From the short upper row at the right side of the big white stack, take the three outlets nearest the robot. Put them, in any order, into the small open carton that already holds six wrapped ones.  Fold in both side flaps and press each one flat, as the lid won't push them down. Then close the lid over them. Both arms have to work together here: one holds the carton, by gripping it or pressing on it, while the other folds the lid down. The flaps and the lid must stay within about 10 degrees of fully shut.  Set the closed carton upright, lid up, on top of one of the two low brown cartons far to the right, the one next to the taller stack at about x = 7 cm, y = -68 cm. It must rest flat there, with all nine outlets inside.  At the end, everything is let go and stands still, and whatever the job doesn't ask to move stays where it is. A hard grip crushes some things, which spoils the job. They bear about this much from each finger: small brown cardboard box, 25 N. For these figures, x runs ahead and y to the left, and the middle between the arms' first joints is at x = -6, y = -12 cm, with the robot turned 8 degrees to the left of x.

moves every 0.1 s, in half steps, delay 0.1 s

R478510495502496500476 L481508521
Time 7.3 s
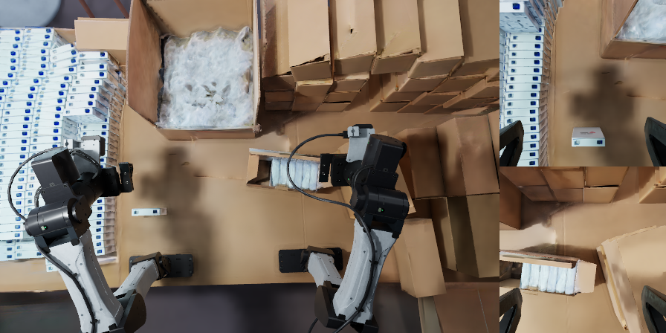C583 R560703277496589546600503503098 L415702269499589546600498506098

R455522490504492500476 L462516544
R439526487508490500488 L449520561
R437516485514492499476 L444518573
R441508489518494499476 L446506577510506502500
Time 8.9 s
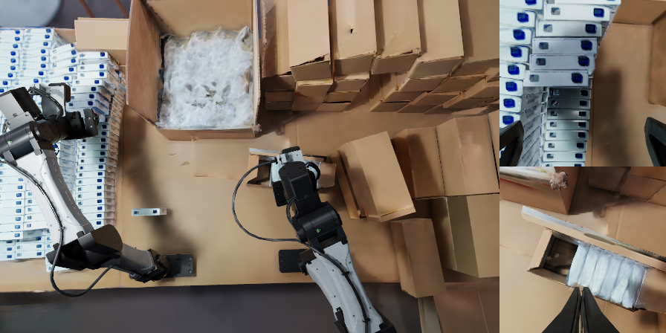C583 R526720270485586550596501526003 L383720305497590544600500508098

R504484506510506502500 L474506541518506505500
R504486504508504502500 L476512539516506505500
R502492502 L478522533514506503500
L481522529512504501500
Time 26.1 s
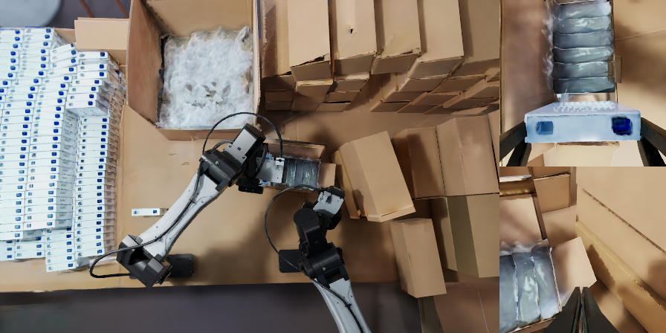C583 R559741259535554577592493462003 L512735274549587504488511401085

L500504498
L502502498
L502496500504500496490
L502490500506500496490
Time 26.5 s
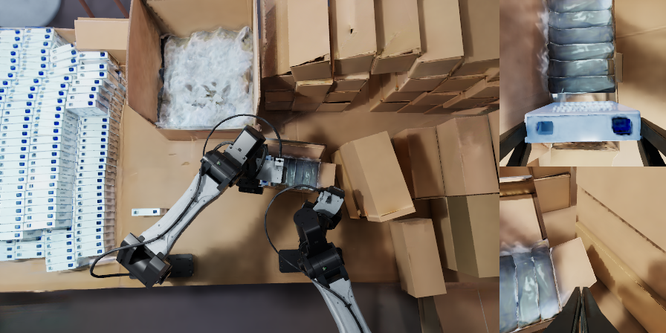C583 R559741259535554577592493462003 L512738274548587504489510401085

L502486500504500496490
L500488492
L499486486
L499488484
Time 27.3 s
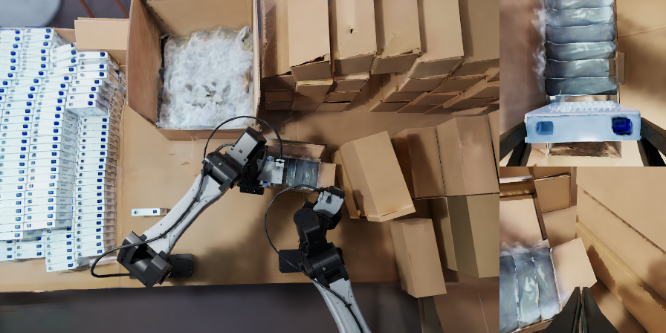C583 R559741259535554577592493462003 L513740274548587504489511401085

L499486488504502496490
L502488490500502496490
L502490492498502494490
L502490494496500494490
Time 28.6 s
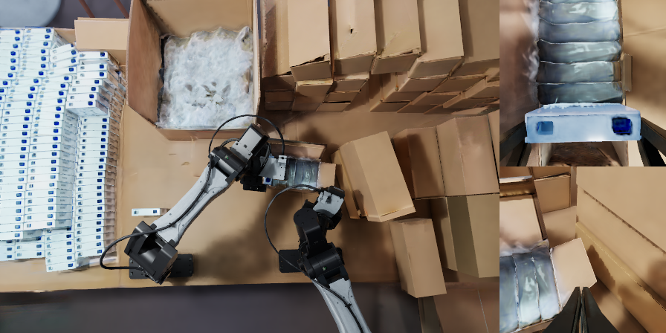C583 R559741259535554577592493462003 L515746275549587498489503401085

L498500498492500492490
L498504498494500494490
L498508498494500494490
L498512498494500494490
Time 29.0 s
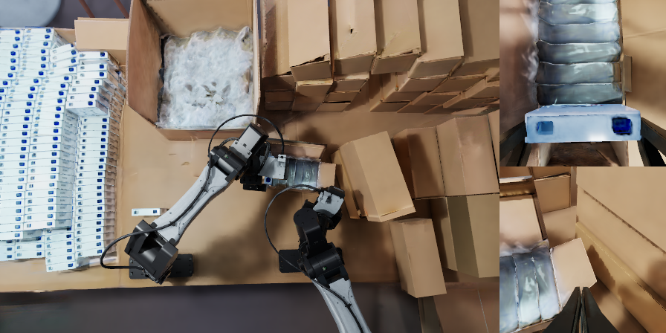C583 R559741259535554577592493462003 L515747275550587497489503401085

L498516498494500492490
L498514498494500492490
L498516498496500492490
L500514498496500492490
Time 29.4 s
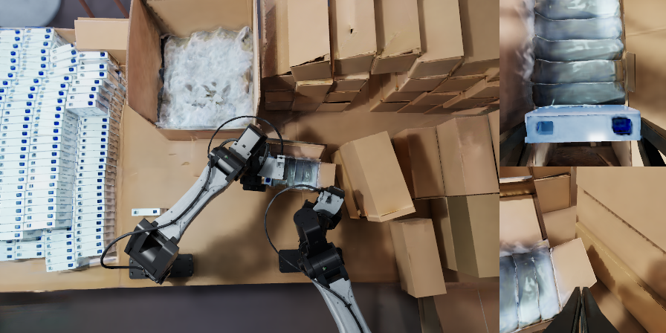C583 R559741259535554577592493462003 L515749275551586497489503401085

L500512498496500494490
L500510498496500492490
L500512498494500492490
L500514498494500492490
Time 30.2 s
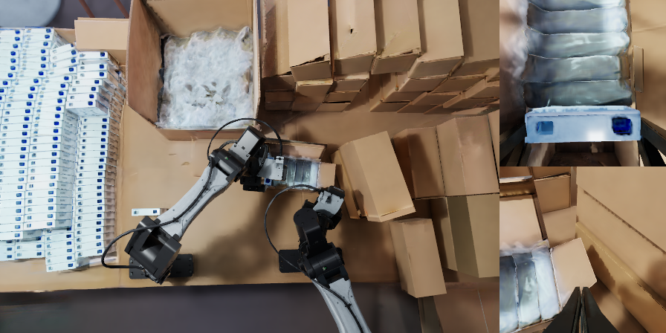C583 R559741259535554577592493462003 L515753275552585497489503401090

L498498496494500494500
L498498498
L496498498
L496500496
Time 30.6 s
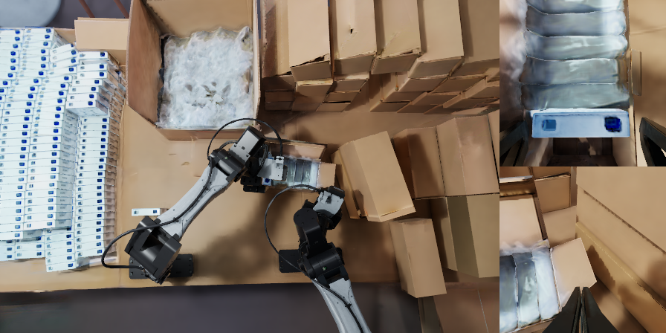C583 R559741259535554577592493462003 L515753275553585497489503401090

L496500496
L496500498
hold
hold
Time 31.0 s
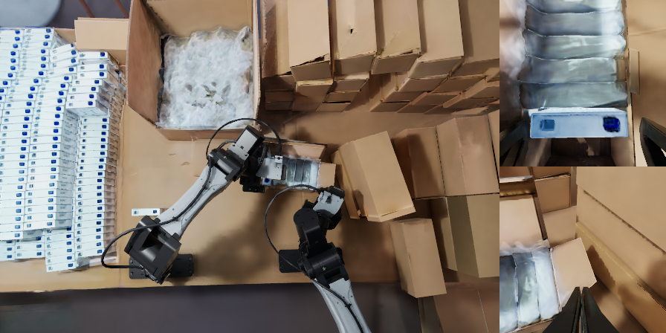C583 R559741259535554577592493462003 L515753275554584495489501401090

hold
hold
R508528496 L498482494
R518556491 L497462488
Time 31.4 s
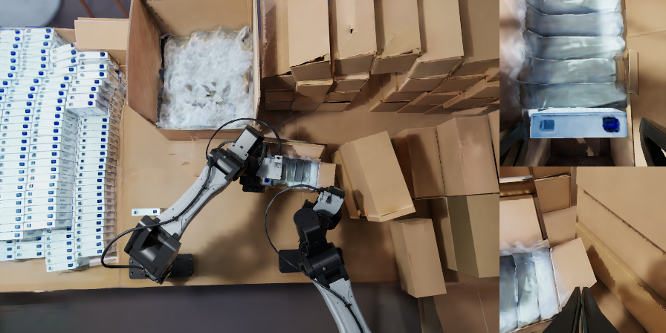C583 R559744258535554576592493462003 L515753275554584495489501401090

R516552491 L497462488
R514548495 L486434491502498500500
R510546500504494502500 L476408493506494498500
R508544500504494502500 L476402495508494498500
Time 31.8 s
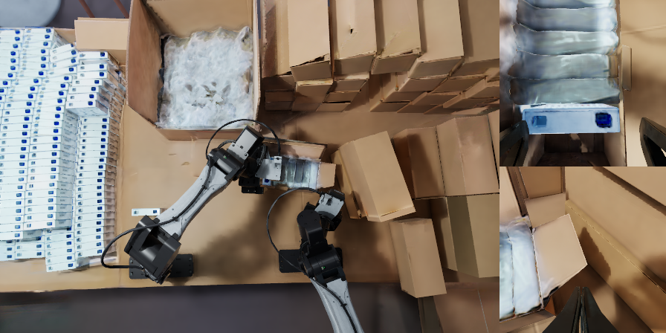C583 R563755256537555575591492460003 L513750273553585494491498400090

R502524502504494502500 L452408496510490498500
R492498508506492502500 L432426497508486500500
R493488510506494502500 L410442494506482502500
R494490508506496502500 L425460490504486504500
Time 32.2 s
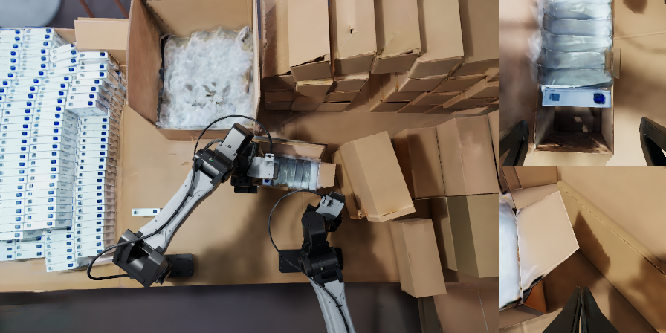C583 R563757256536555575592492461003 L505741275555584500497502400090

R497492514 L427468486504486506500
R499494522 L425468488504486506500
R499496530 L409468488504482506500
R499498524 L425468492506486506500
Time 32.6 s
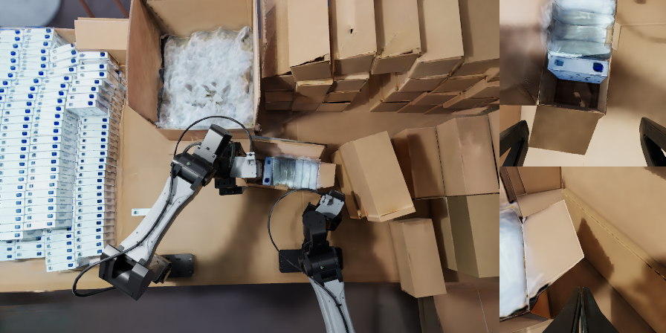C583 R564757258536555575592493461003 L492737274554584505509500400090

R495494528 L427470492506486506500
R497492530504496502500 L424474492506484506500
R500494534 L406478495506478506500
R499492528 L426478494506484506500
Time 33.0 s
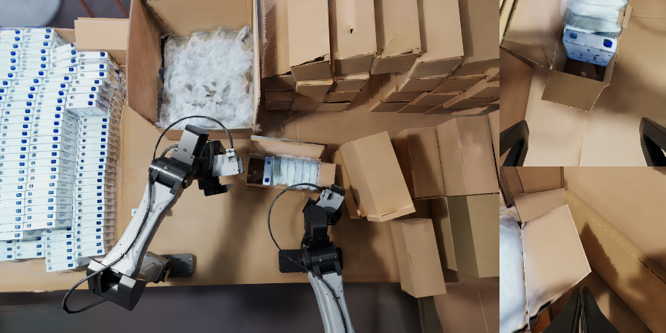C583 R564758261537557574592491461003 L481735275553584511519501402090

R493484524510494504500 L428476496506482506500
R491478520512494503500 L426480498504480506500
R491480516512494503500 L410482498504474506500
R491472516510496504500 L404480499504472504500
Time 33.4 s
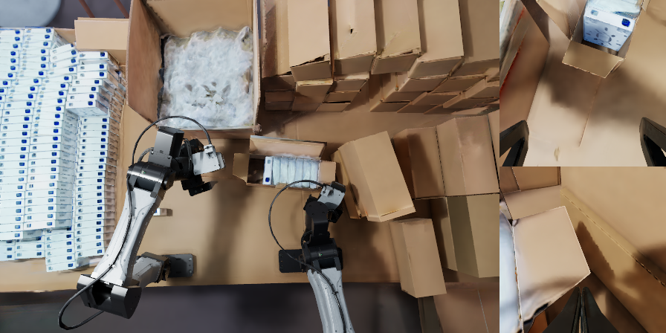C583 R565758262537556574592491461003 L469733277551584519533501406090

R491464514510496504500 L406478497504472504500
R491458514508496504500 L412478494502474504500
R487448519506496504500 L414480494502474504500
R483440521506494504500 L416480492502474504500
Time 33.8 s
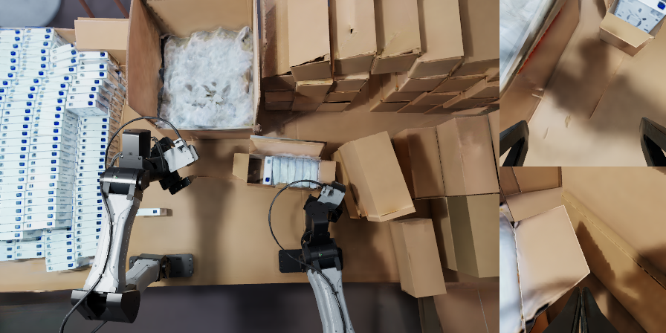C583 R564756263536555575592492462003 L453731279546584528550501414090

R481444521502492504500 L420478494502474504500
R475458519496488506500 L420476494504474502500
R471466519490484506500 L420474496504474502500
R467474518486480505500 L422472498504474502500
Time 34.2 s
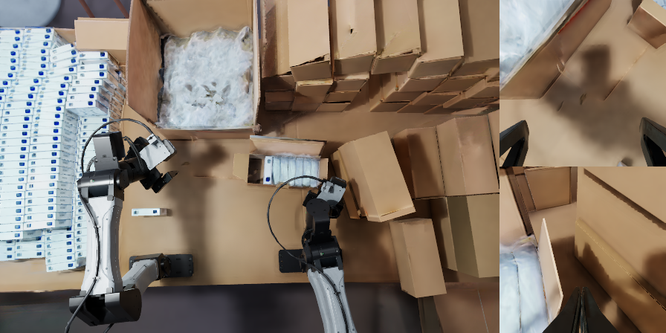C583 R561749267532555577594495466003 L438731280540584535566500425090

R463480516482474505500 L422468500506474502500
R461488514478470507500 L422462504506474504500
R461490512476470507500 L422462508506474504500
R462496508476468509500 L422466510504474502500
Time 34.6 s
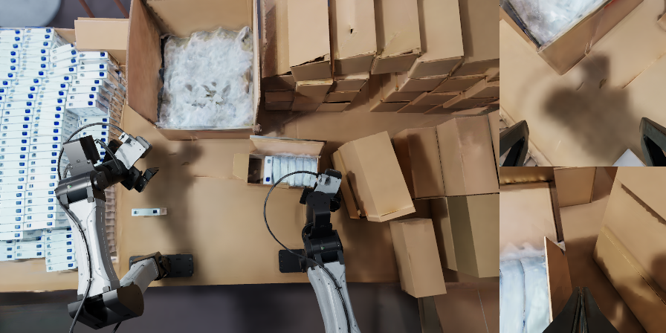C583 R555748271518563576598496480003 L422727281533584544579501439090

R464498504476466509500 L418474510502472500500
R466500500476466509500 L418480510500472500500
R464506498478466507500 L421478518500470500508
R462514498480468507500 L421476524502468500508
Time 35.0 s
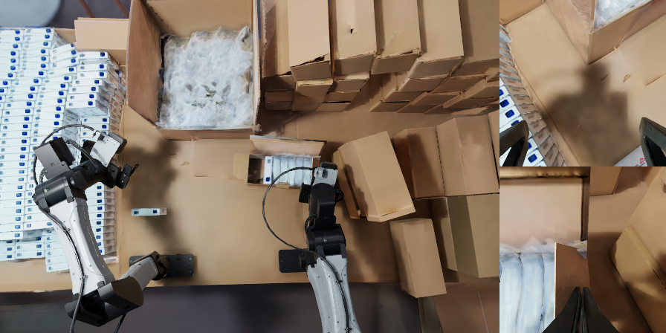C583 R551749272506570571600498494003 L408726283526584549588501453095

R466518496480470507500 L425476528502468500505
R478522495486480507500 L424480538502466500500
R486520497492488504500 L422480552504464502500
R490520496496492502500 L425480556506464506500
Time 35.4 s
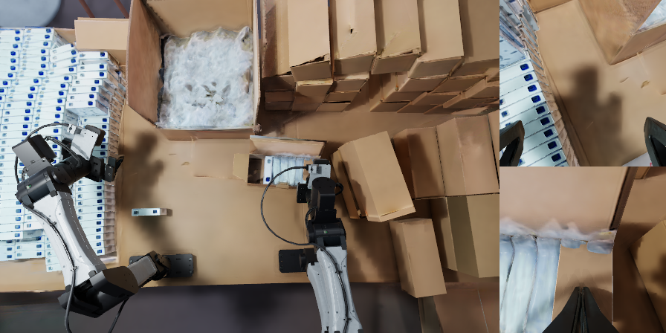C583 R548753272498575566600500503003 L398725288521583552594496467097

R494518498496494502500 L427482566508462508500
R496514496 L430480576510460509500
R496510496 L430480586510460509500
R498494494 L435482593510460509500
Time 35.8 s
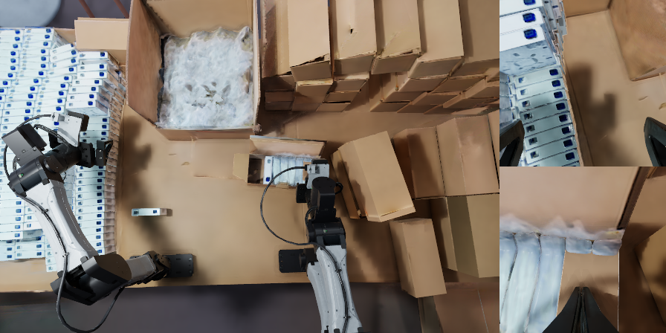C583 R548754273497575566600500505003 L390726295513582555598496483097

R498478492 L437482597511462511500
R498464492 L445480599511462511500
R498466492 L457478572509472512500
R496454490496490500500 L461482566503476514500
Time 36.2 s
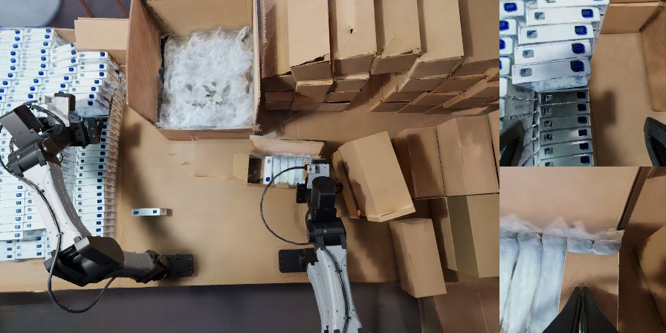C583 R548751273496575566600500505003 L383727308504581558600496499097

R493454484494484500500 L463484560497480514500
R491450482492480500500 L465488564493482514500
R489454483494480500500 L474500549489486511500
R489470481492482502500 L483504527486488509500
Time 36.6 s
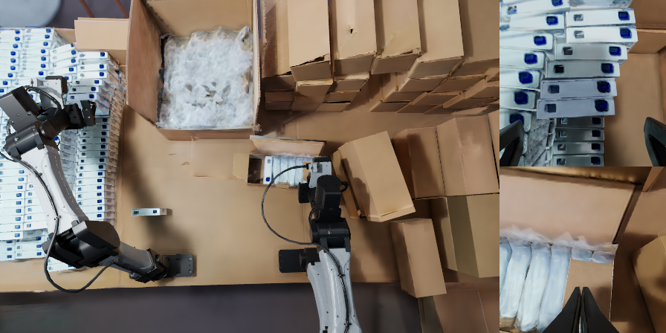C583 R547745273492575566599500512003 L378726318498582557600499506097

R489476479492482502500 L490500508488490509500
R489474481492482502500 L496496500492494508500
R487468483492480500500 L498492500494496508500
R487468485494480500500 L498490504496496508500
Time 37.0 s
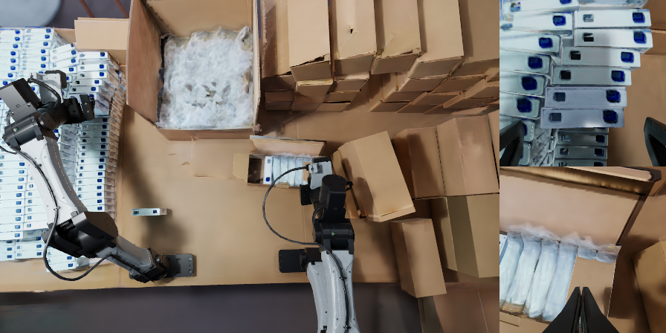C583 R547742272488576564598500518003 L377727318497584554600499508097

R489474483492482502500 L498488506498496510500
R489480481490482502500 L498492506498498508500
R489482483490484502500
R489484485492486502500 L494498502
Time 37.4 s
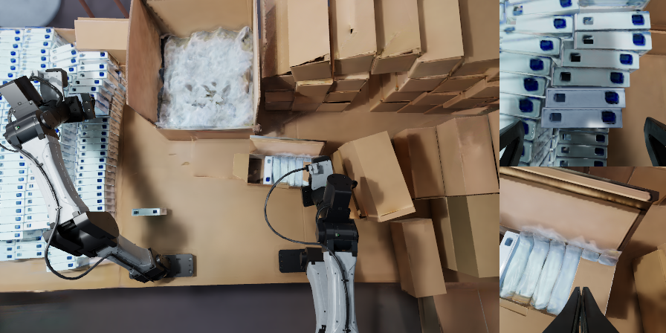C583 R546739272484576562597500526003 L378726318493584553600502509097

R491490486492490502500 L496500500
R493492486492494502500
R493492488494496502500
R494490490494498504500
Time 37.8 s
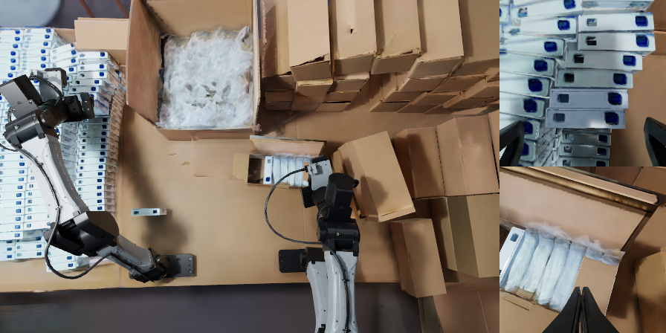C583 R546739271482577561596500528003 L377726318492584553599503510097

R494490490496498504500
R496492492
R498498492
R500500494
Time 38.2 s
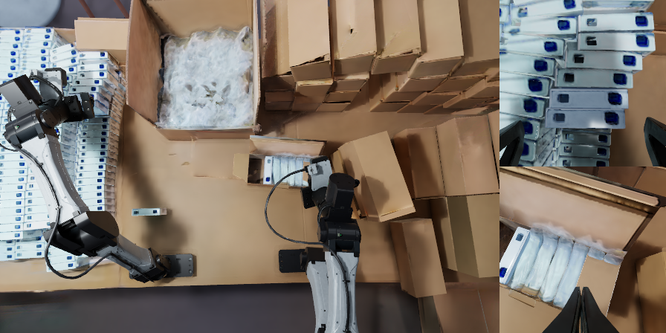C583 R545738270481578560596502529003 L377726318492584553599503510097

hold
hold
hold
hold
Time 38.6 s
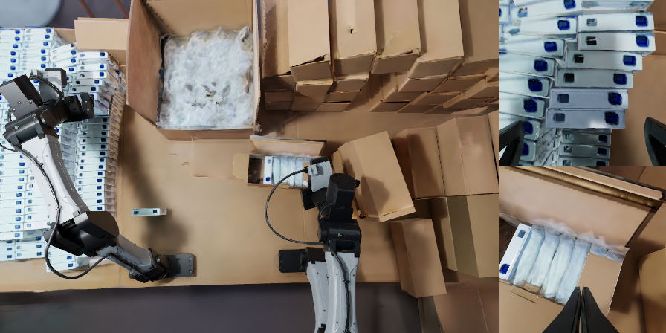C583 R545738270480578559596502529003 L377726318492584553599503510097

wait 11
L501516514500502498500
L501526524498504498500
L501530530
L503514526
L505492520506506502500
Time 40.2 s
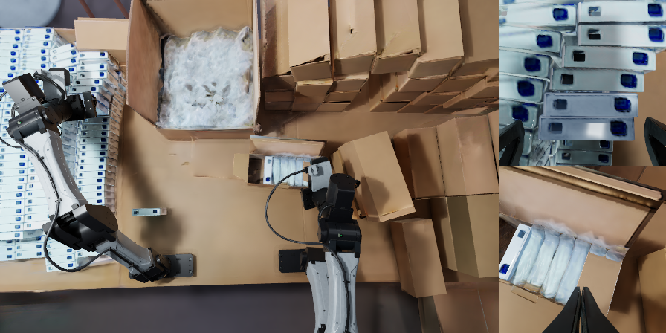C583 R545738270480578559596502529003 L377733320495587549600501509097

L505486516506504504500
L503494514504504502500
L503504514
L503504514
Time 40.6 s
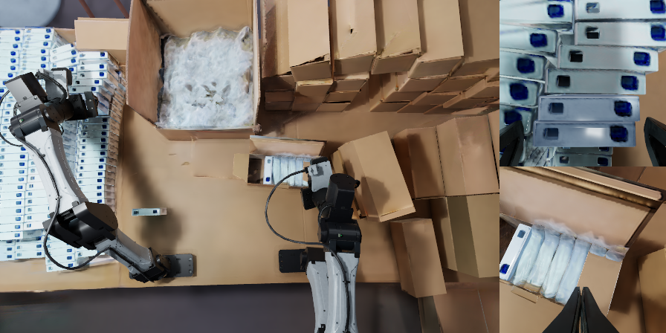C583 R545738270480578559596502529003 L377734321495587549600501509097

L505506512502504502500
L505508512500504502500
L505514512
L505518512498504500500
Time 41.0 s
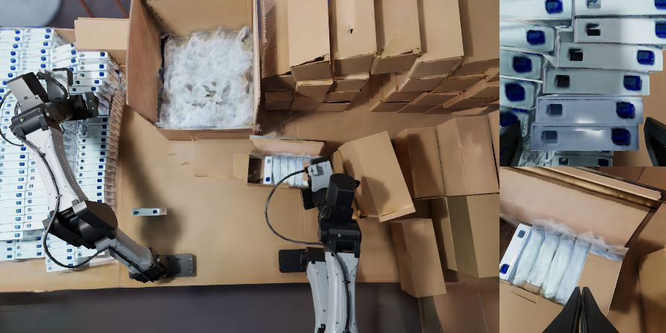C583 R545738270480578559596502529003 L377735321496588548600500509097

L504510510
L502504510
L504496510
L504492508
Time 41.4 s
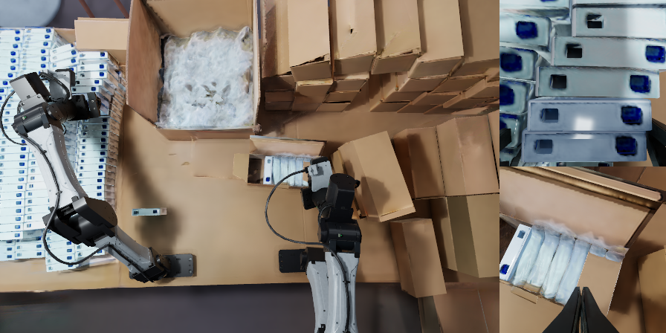C583 R545738270480578560596502529003 L377737321497588547600499509097

L504492508
L504492510
L502492508
L502492508
L498494506
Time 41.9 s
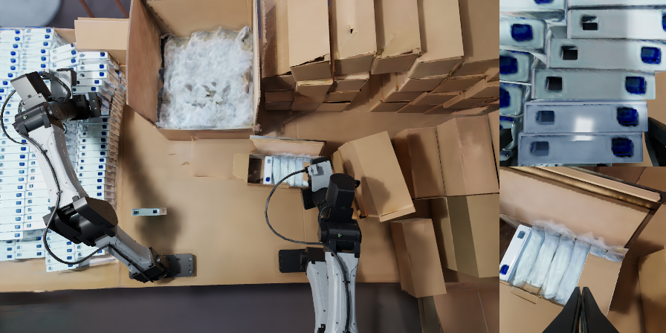C583 R545738270480578560596502529003 L378737322497588547600500507097

L498494504
L498496504
L498496504
L498498502
hold
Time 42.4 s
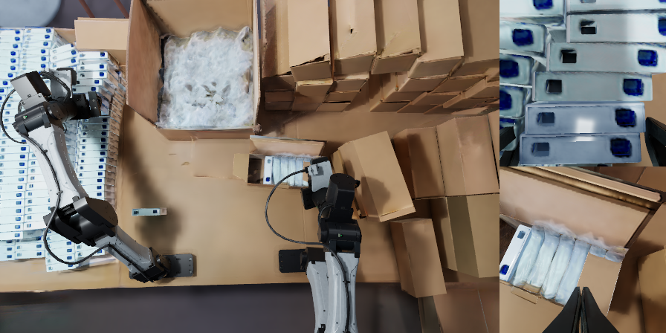C583 R545738270480578560596502529003 L378736322496588548600500507098

hold
hold
hold
hold
R495482512496484498500 L500502498500500500490
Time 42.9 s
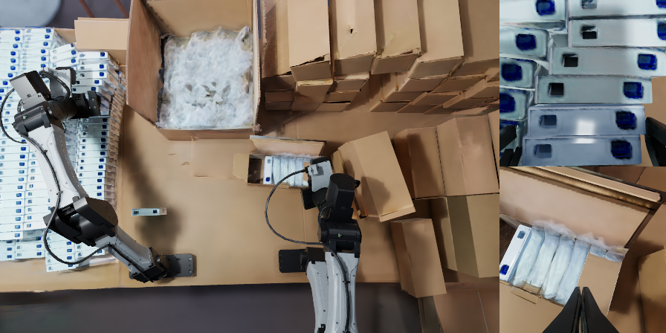C583 R545738270480578560596502529003 L377736322496588548600501507098

R489464523492470496500 L500502498500500500490
R481454531488458495500 L500502498500500500476
R473466523480450495500 L502504496498500498482
R469486520472446495500 L502504496498500498485
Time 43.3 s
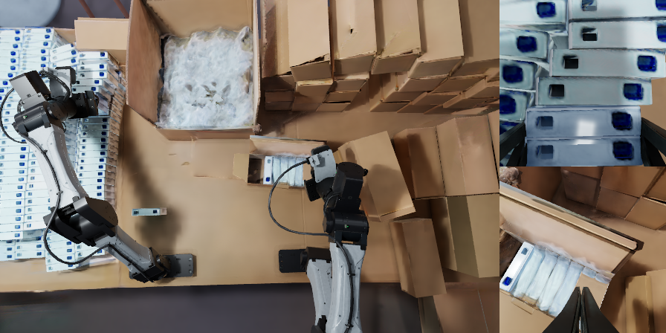C583 R544727280474579556589497545003 L377736323496587549600501507085

R469488522472446493500 L502504496498500498485
R468498536472450493500 L502490496498500498485
R468512542470454493500 L502476494
R470520536472460495500 L502468494
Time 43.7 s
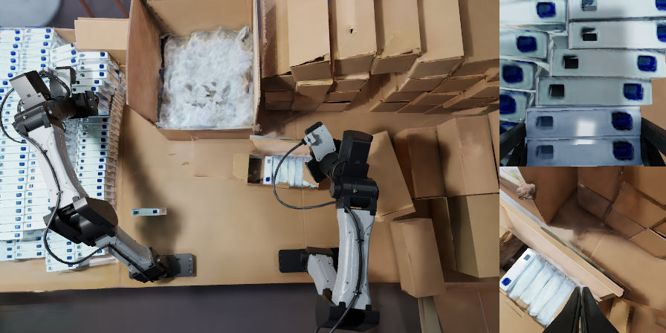C583 R542722292469583545578495563003 L377735322496588548600500507085

R468524538472462495500 L503456482
R468524540472464495500 L505450470500502500490
R466524548472464493500 L508446458
R469548528472470495500 L523440439504514502490
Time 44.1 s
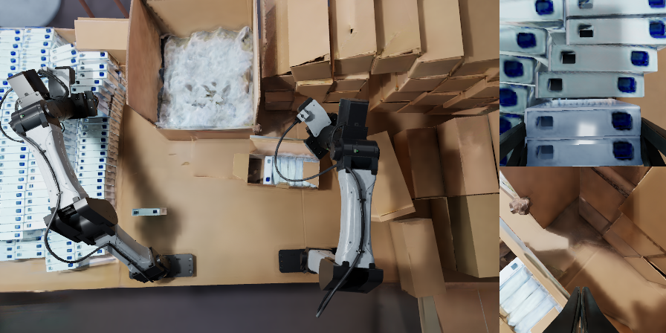C583 R540721305467586538568494573003 L378735321498589545600500506085

R474570503470474495500 L534436420506522502490
R481580485470480495500 L542430410510528502490
R485582481474484495500 L538428414514532503490
R487584477478488495500 L542438416514536503490
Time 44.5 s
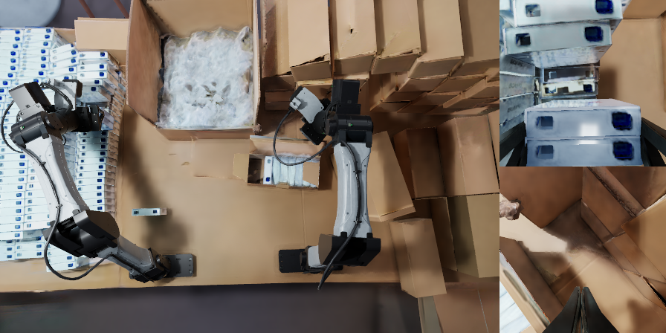C583 R538727309466589530561497580003 L384732309504590544600498494085

R489588473480490495500 L544450420512536503490
R491578474480492497500 L554456423510538504490
R493556480484494497500 L562456425510540502490
R493540484486496497500 L561458431510538502490
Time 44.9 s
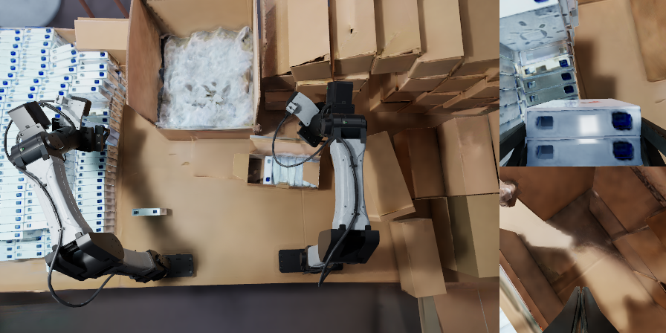C583 R537733308466590526558498581003 L392730298512589544597499476085

R493540482486498497500 L571458434508540500490
R493542478484498497500 L579462440508540500490
R493542478484498499500 L577466446506538498490
R495538478484498499500 L588468452506538498490
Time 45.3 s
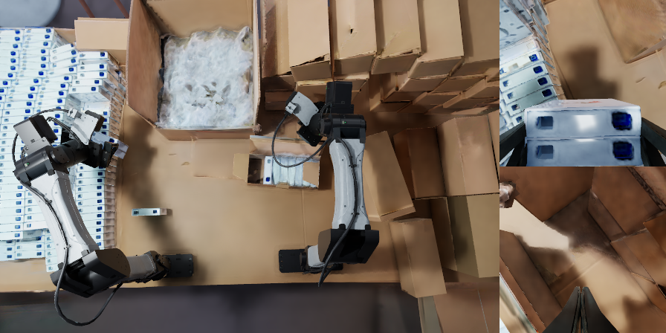C583 R536736307466591524557499582003 L402728290520588542590501457085

R499528486488500499500 L598466457506540496490
R499516488490500498500 L596468459506538496490
R500508490494500500500 L598468461506538496490
R500502492 L598470463506538496490
